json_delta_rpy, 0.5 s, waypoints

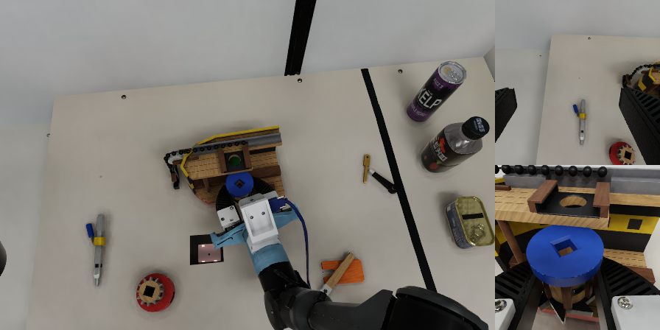R 341 -47 67, 91 23 -34, 24 -97 0, 42. L 215 283 338, 78 -2 -62, 0 -100 3, 95. Camera 121 -39 710, 38 -4 -92, -11 -99 0

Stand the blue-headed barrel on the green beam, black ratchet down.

{"right": {"position": {"x": 28.1, "y": 3.0, "z": -8.0}, "rotation": {"roll": -0.9, "pitch": 1.6, "yaw": 0.0}, "grip": 0.00}, "left": {"position": {"x": 0.1, "y": -0.1, "z": 0.1}}}
